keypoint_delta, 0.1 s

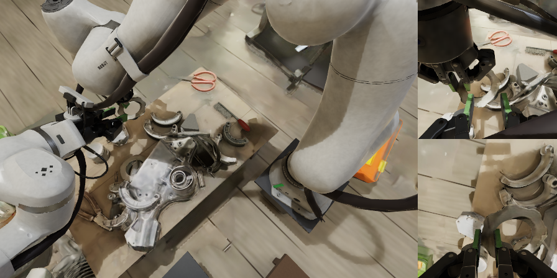R -291 607 389, -2 100 -2, 87 1 -49, 22. L -274 554 312, 41 58 70, 86 -1 -50, 42. Camera 767, 0 92 39, 100 0 0

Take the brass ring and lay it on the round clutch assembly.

R489494504526500492486499513 L500500500500500500500500500
